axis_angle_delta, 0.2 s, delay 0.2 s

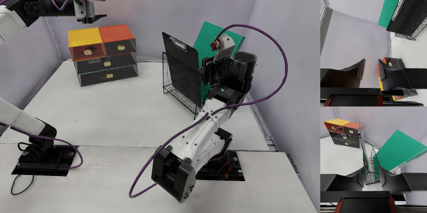R 203 -278 276, 92 40 1, 39 -90 20, 42. L 293 89 452, 47 -87 -13, -31 -3 -95, 42. Camera -437 -137 637, 76 3 -65, 4 -100 0

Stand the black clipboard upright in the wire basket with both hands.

right position: -2.1 0.5 3.8; rotation: 0.03 -0.02 -1.00 9.2; gripper: 4.2
left gripper: 4.2
